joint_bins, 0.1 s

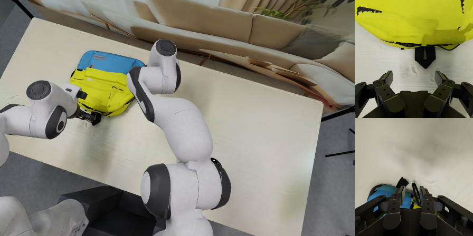R joints -6 51 32 -84 -14 134 47, 687 54 71, 0 26 -97, -93 -35 -10, 30. L joints -43 4 51 -150 -1 153 -34, 425 299 84, -1 5 -100, -4 -100 -5, 81. Camera 324 -178 1003, 23 7 -97, 28 -96 0

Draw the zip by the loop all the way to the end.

122 127 133 122 135 131 126 88 135 116 126 127 143 120 120 242
